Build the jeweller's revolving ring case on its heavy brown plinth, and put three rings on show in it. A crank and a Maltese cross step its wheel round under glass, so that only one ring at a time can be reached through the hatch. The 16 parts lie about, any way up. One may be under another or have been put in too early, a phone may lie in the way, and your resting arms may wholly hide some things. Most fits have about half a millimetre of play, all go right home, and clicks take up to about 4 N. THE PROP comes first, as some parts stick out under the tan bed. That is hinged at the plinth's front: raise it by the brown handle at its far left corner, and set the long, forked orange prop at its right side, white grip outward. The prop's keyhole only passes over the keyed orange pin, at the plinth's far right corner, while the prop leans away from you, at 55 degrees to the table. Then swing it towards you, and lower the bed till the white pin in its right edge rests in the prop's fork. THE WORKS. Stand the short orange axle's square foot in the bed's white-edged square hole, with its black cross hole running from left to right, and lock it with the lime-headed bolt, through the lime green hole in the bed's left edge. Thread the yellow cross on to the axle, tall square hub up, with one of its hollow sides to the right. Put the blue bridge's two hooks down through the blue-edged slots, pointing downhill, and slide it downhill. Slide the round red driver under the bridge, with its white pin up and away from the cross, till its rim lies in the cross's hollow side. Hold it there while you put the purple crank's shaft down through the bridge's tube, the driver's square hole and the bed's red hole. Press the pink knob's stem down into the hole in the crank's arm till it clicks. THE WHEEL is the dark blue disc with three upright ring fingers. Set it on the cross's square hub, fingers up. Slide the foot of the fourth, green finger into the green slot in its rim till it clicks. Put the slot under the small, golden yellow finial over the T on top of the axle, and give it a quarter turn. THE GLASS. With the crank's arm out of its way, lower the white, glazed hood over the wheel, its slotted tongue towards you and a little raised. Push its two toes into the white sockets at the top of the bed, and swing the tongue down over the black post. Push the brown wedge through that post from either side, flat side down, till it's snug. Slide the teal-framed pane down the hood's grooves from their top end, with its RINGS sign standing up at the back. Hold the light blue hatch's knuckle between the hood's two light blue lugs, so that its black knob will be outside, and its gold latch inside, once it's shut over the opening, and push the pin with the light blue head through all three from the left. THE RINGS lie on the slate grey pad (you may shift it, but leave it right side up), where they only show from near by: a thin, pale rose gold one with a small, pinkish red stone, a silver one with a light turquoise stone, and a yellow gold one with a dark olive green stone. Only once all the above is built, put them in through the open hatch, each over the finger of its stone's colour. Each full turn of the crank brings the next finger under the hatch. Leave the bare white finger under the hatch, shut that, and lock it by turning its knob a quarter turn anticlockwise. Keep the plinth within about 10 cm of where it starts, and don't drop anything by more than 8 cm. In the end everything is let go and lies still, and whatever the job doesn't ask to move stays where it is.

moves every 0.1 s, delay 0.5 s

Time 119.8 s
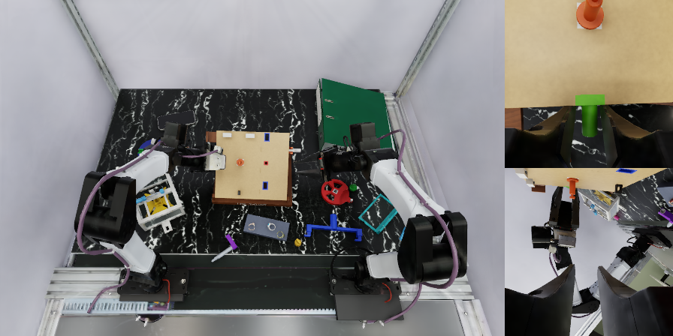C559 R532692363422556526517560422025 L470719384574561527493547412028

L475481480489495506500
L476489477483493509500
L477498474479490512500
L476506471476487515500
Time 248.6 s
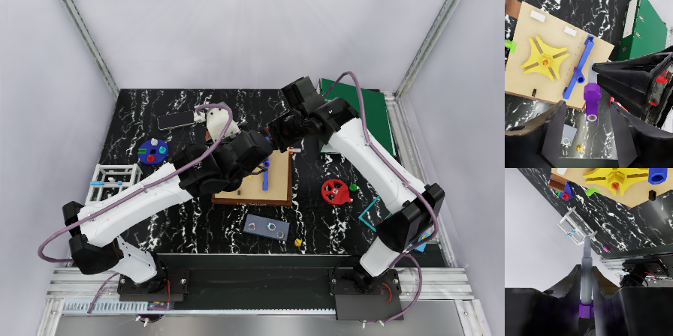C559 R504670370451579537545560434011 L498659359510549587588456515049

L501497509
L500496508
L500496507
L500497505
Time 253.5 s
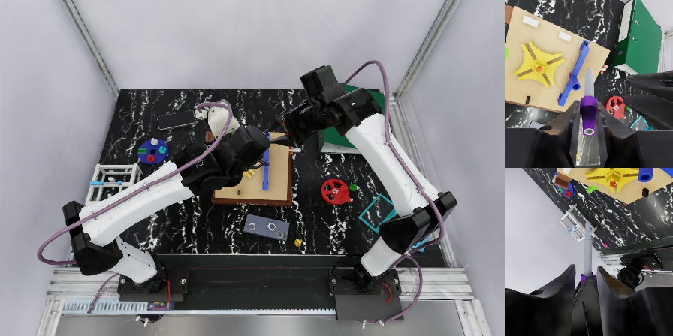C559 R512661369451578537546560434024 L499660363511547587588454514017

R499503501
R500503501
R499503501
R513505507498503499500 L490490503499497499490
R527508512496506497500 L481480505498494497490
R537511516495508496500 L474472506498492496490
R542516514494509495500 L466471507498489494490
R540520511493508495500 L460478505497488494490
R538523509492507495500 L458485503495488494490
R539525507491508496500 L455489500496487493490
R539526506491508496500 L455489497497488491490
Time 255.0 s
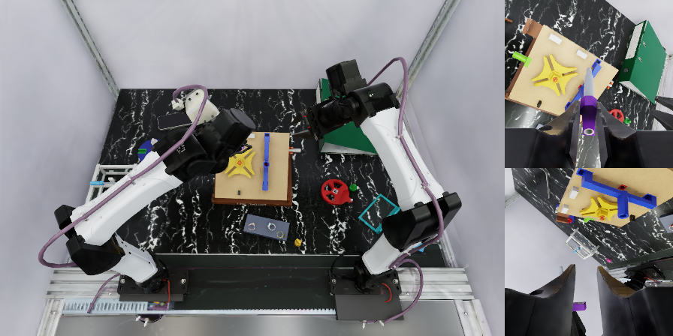C559 R529666377460583540537554425024 L486653367499550587583452529017

R538529498491509497500 L485515495497496495490
R537530496491509497500 L489510496498497495490
R536530495491509497500 L492507497499498494490
R536528494492509497500 L496503498500499495490
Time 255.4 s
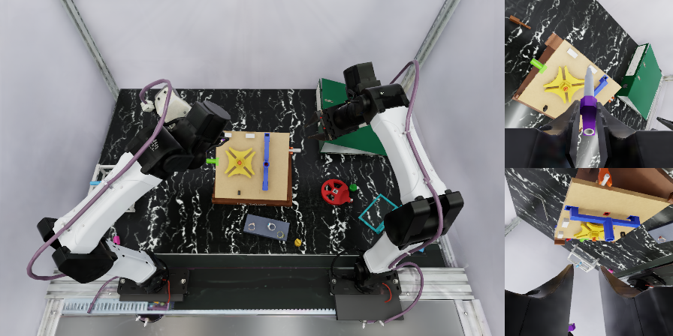C559 R541673380467587537531547417034 L474649367492550586574446539017

R536527494493510497500 L499500499500500495490
R535528493494510497500 L501497500501501495490
R535529491494510497500 L502497500501501495490
R535529490494510497500 L502497500501501495490
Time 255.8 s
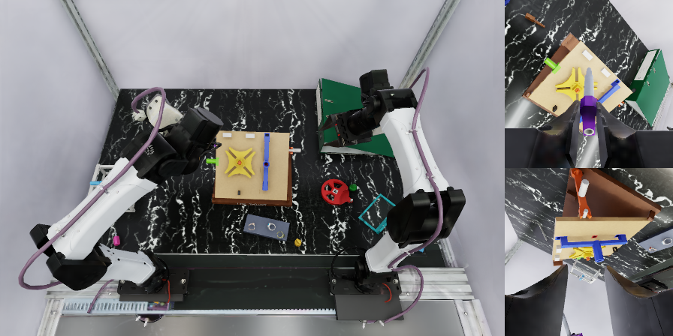C559 R553681381473591532522538410040 L469654366487553584572447545017

R534527490495509497500 L501497499501501495490
R533528488495510497500 L501497499500501496490
R531529485494510497500 L501497500
R529529484494509497500
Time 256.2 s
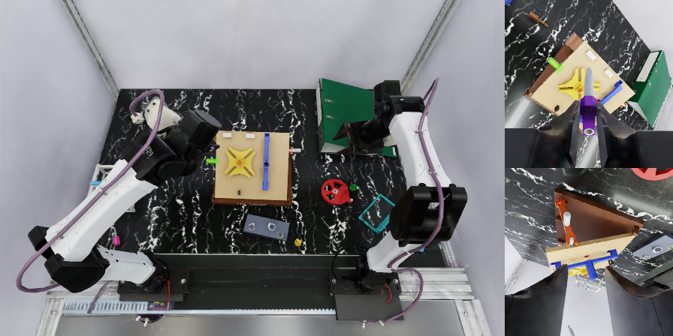C559 R564691379476594525512528405040 L468656366487554583571447546017

R528530482494510497500
R527532480494510497500
R525533479493510497500
R522533478493510498500
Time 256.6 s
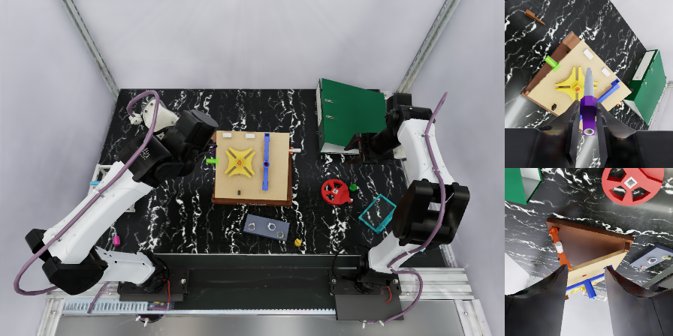C559 R574700376479596520502521402040 L468655366489554584570444545017

R519532479494509498500
R516531479494509498500
R512523484495507498500
R509518487497506498500
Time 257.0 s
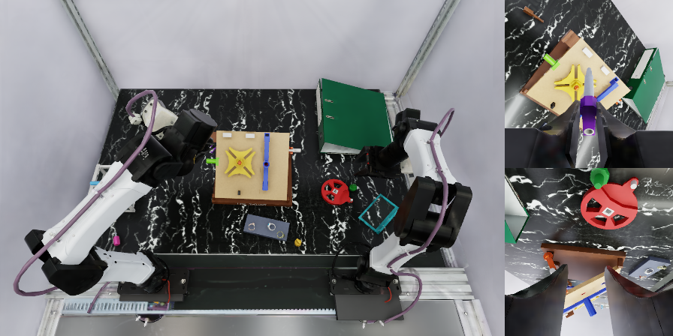C559 R582710371481597514491512401040 L468655366490554583569444545017

R507516489497505498500
R505517487496506499500
R505514488496506499500
R505511490497505499500
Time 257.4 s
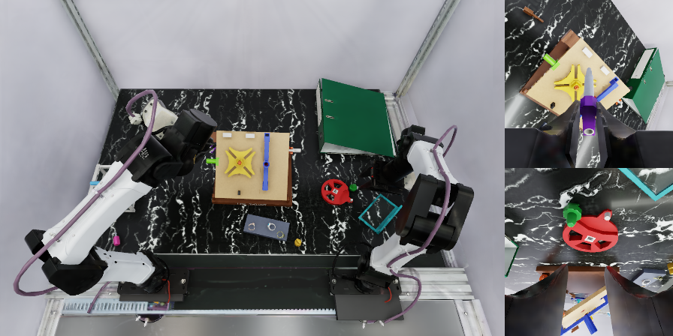C559 R587720365482598508483505402040 L468655366490554583569444545017

R504510490497504498500
R503510490496504499500
R502511489496504499500
R502511489496504499500
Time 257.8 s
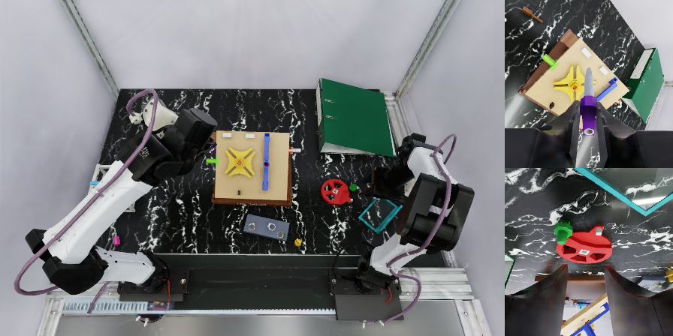C559 R588725362482598507480503402040 L468655366490554584569443545017

R502510490496504499500
R501507491496504499500
R502504493497503499500
R501504493496503499500
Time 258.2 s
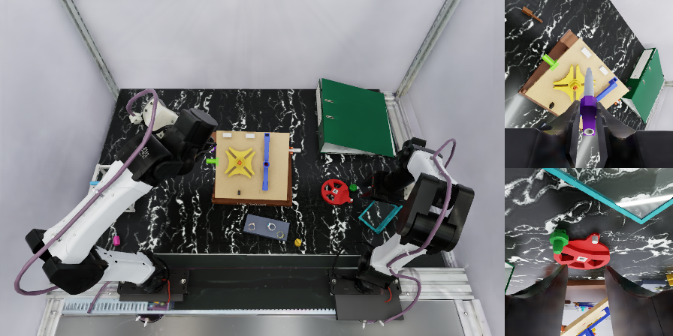C559 R589728361482598507478503403040 L468655366490554584569443545017

R501503492496503499500
R501503492496502499500
R500503492497502499500
R500502494
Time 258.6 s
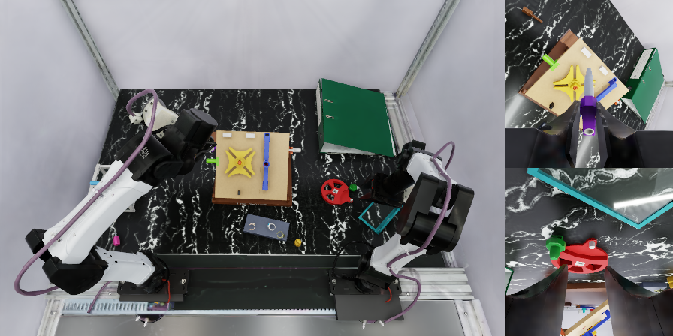C559 R589729360482598507476502403040 L468655366490554584569443545017

R500501497
hold
R501497501
R500497501
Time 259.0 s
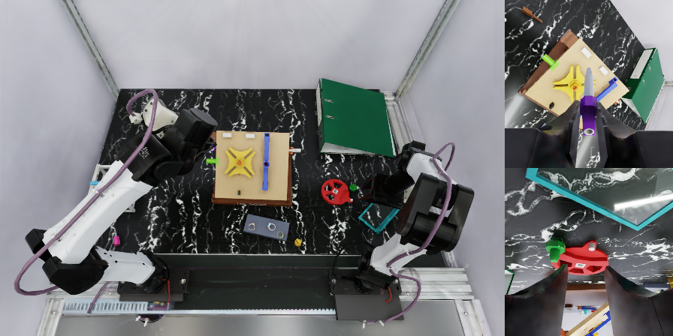C559 R589730360483598506475501403040 L468655366490554584569443545017

R500498501
hold
hold
hold
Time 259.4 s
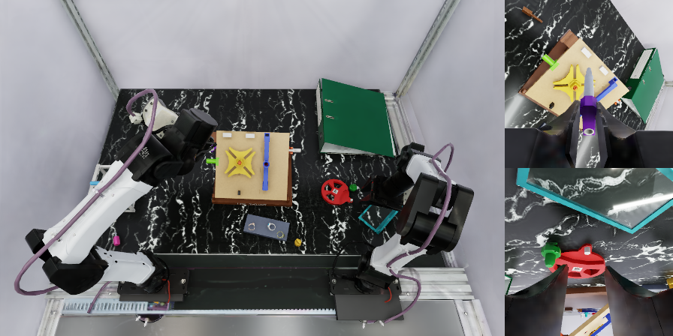C559 R589731358483599504474500404040 L468655366490554584569443545017

R495507501
R491513502499499501500
R490514502
R489516503
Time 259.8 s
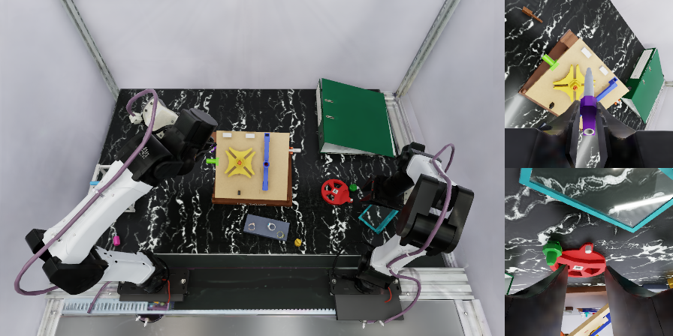C559 R589730358484599505474501404040 L468655366490554584569443545017

R489518504
R490516502
R490516502
R491514503
R491513503
R491514502
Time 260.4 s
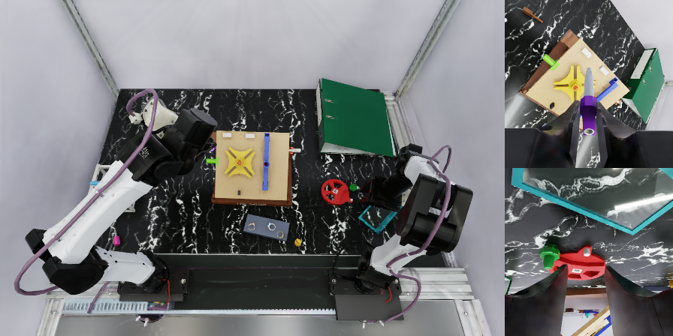C559 R588732358484599505473500404040 L468655366490554583569444545017

R491514502
R491513501
R492513501
R492512501
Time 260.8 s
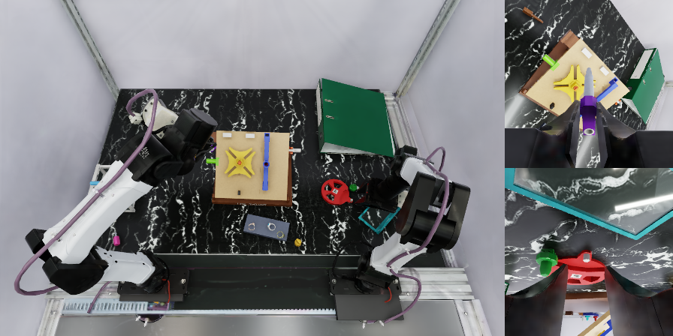C559 R587735359484599505473500404040 L468655366490554584569444545017

R493511500
R493509500
R494508499
R494507499
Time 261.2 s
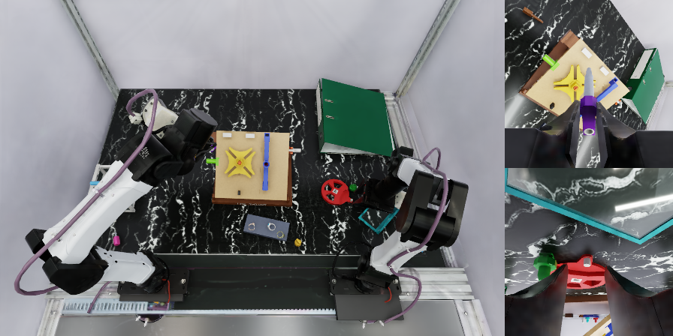C559 R585737359484599505473500404040 L468655366490554584569444545017

R494507499
R494507499
R494506499
R496504499
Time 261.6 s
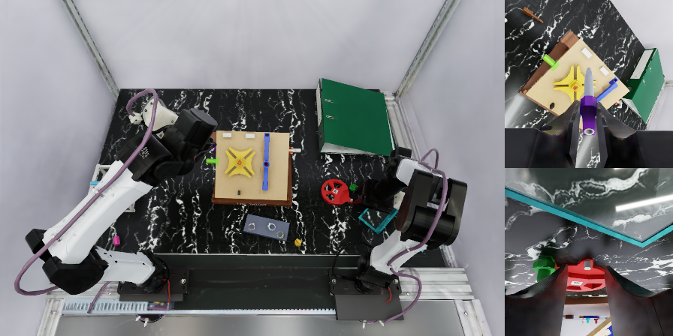C559 R585738360484599505472501404040 L468655366490554584569444545017

R498501500
hold
hold
hold
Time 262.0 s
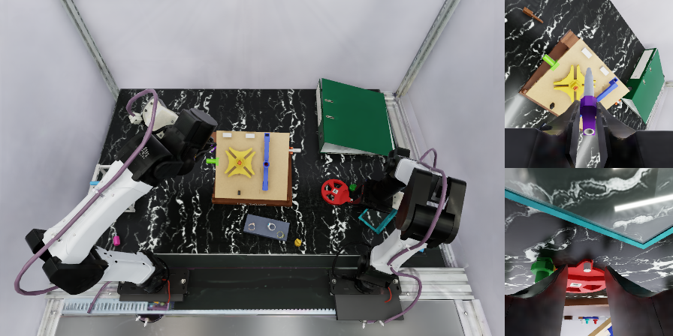C559 R584739360484599504473499404040 L468655366490554584569444545017

R500499500500500500460
R500500500500500500460
R500500500500500500473
R500500500500500500494
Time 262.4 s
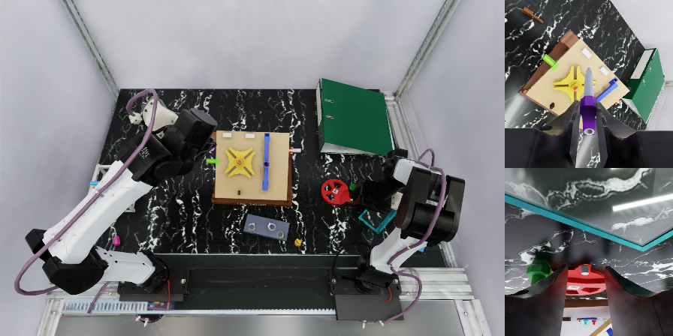C559 R584740359483599503474499404040 L468655366490554584569444545017

R500500500500500500494
R500500500500500500494
R500495500
R500490500
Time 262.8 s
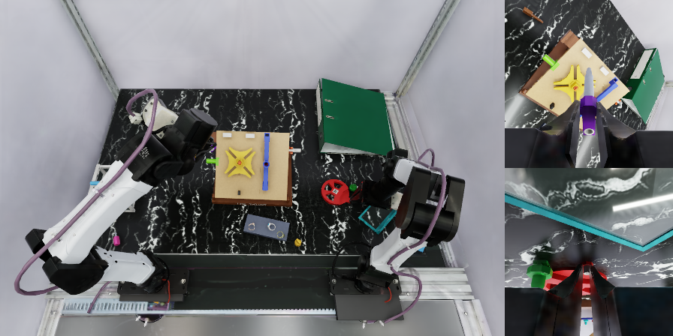C559 R584740359483599503474499404007 L468655366490554584569444545017

R500477500
R501465501
R501466502
R501473502
R500485498
R499492496
R500492498
R501492501
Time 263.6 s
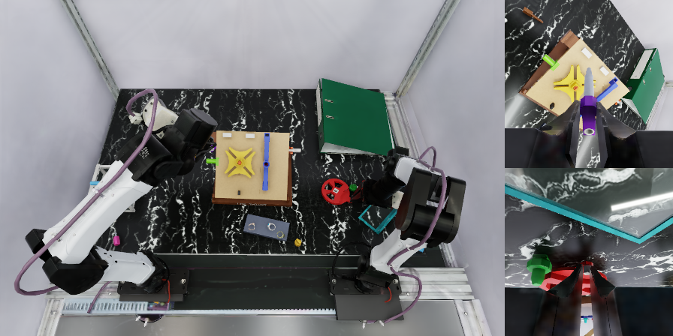C559 R584737360483599503474498404008 L468655366490554584569444545017

R501493503
R501495504
R501498502
hold
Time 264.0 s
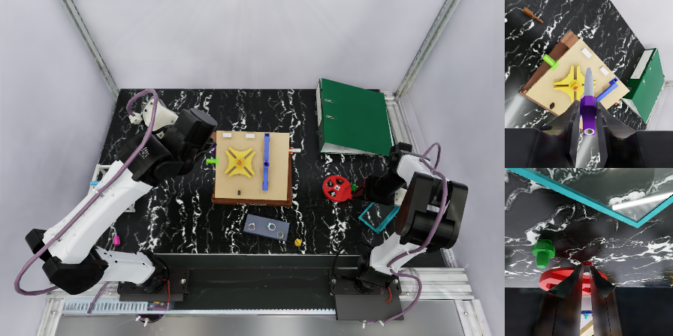C559 R584733359483599503474498404008 L468655366490554584569444545017

hold
hold
R493489507504495498494 L503495505496503502490
R487477514507491495494 L505489509492505504490
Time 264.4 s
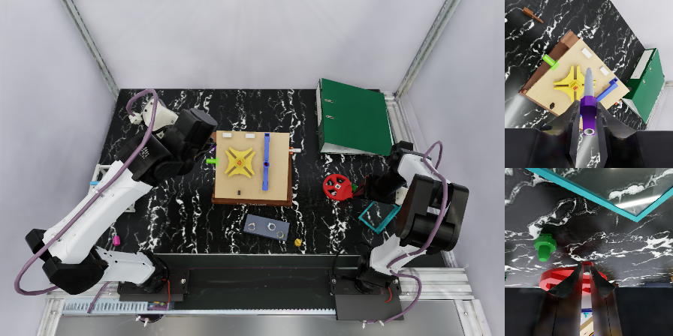C559 R584731359484599504474499404008 L468655366490554584569444545017

R484471517509490494494 L507487511490507505490
R479468519512488493494 L509497509486512507490
R477471516512488492494 L508509505482515508490
R481480510508490493494 L506512501483514507490
R478480512510489493494 L507518502482516506490
R477480514512490493494 L507522502481517506490
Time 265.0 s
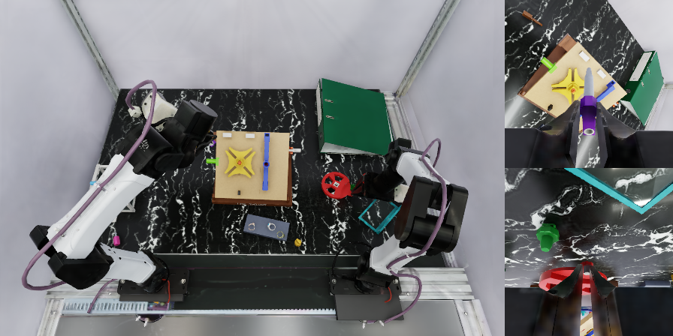C559 R581728362485599507478503402008 L468651369489555583569445546017

R482484513511492494494 L506518501484515504490
R476482516514491494494 L507522503484517503490
R473480520517490494494 L508525503483519501490
R478484521516492495494 L507520502486516500490
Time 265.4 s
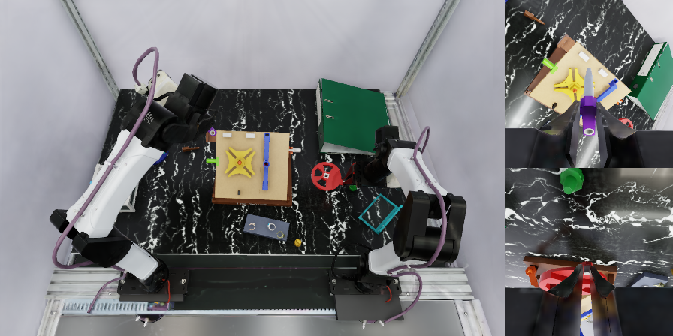C559 R573719366489598516494516401008 L470650375491564577575454547017

R473482523518491496494 L507522506485517498490
R471482525520491497494 L508526505485519497490
R475485524518493497494 L507521504487517497490
R471488526519492499494 L505523504488517496490
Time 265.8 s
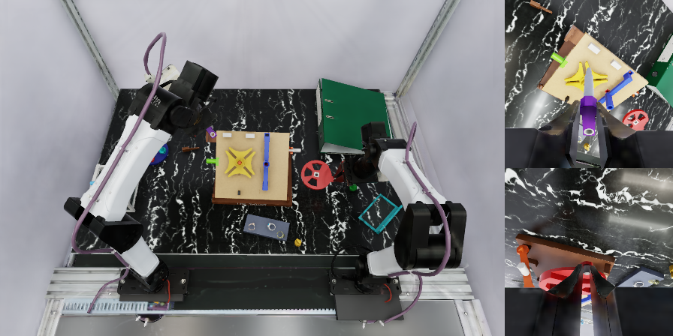C559 R564714366491597524508525403008 L470657378495575566583466545017

R475493526518494499494 L507521503489517495490
R476497527517495500494 L506519503490517494490
R484500522513497499494 L507515502492513494490
R489505521510499500494 L509515502493512494490
